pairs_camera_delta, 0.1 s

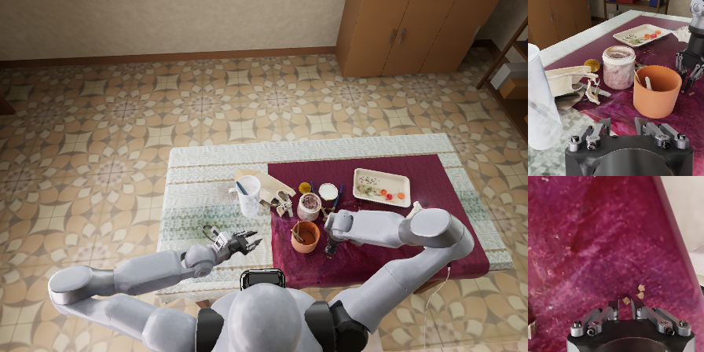R 275 324 1308, -3 54 84, -31 80 -52, 18. L -22 240 1201, 64 -11 76, 62 65 -43, 35. Camera 1281, 0 -55 -83

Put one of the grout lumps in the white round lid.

R: position x=+0 y=+3 z=+1 rotation rx=-0.3 ry=-0.1 rz=+0.1 grip=-2 | L: position x=+0 y=+0 z=+0 rotation rx=+0.0 ry=+0.0 rz=+0.1 grip=+1
